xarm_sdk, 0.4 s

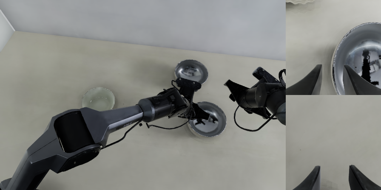R 416 -303 113, 44 -4 -90, -54 -81 -22, 35. L 370 -135 79, 38 -34 -86, -35 -91 20, 25. Camera 31 -23 728, 50 8 -86, 15 -99 0
right.set_servo_cartesian([416.3, -303.3, 113.4, -166.1, -22.5, -38.7])
right.set_gripper_position(300)
left.set_servo_cartesian([370.1, -135.4, 79.5, 166.6, -28.0, -14.8])
left.set_gripper_position(216)

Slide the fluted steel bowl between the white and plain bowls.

right.set_servo_cartesian([436.2, -237.5, 117.2, -173.5, -24.9, -16.8])
right.set_gripper_position(310)
left.set_servo_cartesian([359.7, -39.1, 120.5, 167.4, -27.0, -6.2])
left.set_gripper_position(311)
